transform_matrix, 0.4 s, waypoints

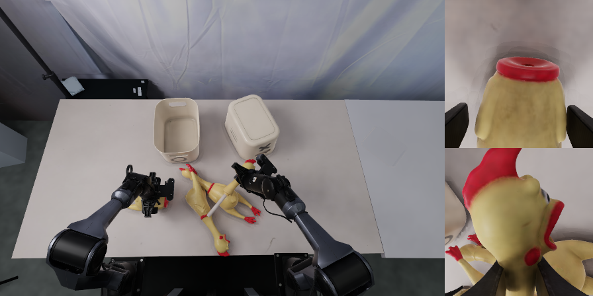R 307 -113 139, 34 37 -86, -57 -65 -50, 23. L 261 213 44, -2 0 -100, -100 1 2, 84. Camera 76 -26 974, 39 -3 -92, -2 -100 2
right matrix: 0.749 -0.566 0.343 0.307 -0.662 -0.654 0.366 -0.113 0.017 -0.502 -0.865 0.139; gripper: 0.023
left matrix: -0.014 -1.000 -0.017 0.261 -1.000 0.014 0.001 0.213 -0.001 0.017 -1.000 0.044; gripper: 0.084

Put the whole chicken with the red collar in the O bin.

right matrix: 0.178 -0.868 0.463 0.323 -0.975 -0.090 0.205 -0.186 -0.137 -0.487 -0.862 0.100; gripper: 0.000
left matrix: -0.147 -0.950 0.274 0.243 -0.986 0.120 -0.115 0.179 0.076 -0.288 -0.955 0.087; gripper: 0.074
